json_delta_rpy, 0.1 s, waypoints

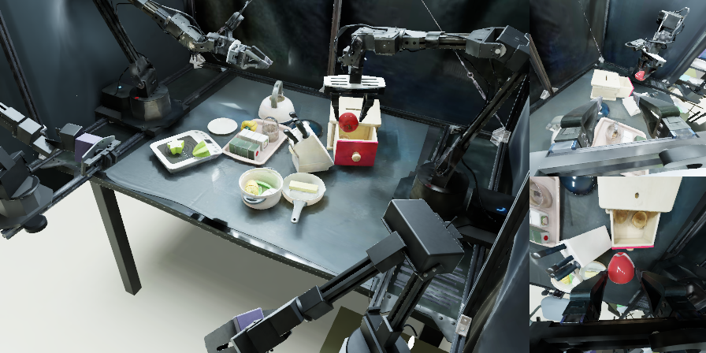R 34 -201 185, 4 2 -100, 41 -91 0, 51. L 117 90 241, 27 -95 -17, -91 -31 28, 59. Camera -948 -481 799, 68 37 -63, 48 -88 0

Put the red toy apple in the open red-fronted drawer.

{"right": {"position": {"x": 43.6, "y": -5.3, "z": -17.7}, "rotation": {"roll": -1.6, "pitch": 1.9, "yaw": -0.6}, "grip": 0.64}, "left": {"position": {"x": 0.0, "y": -0.1, "z": 0.2}}}
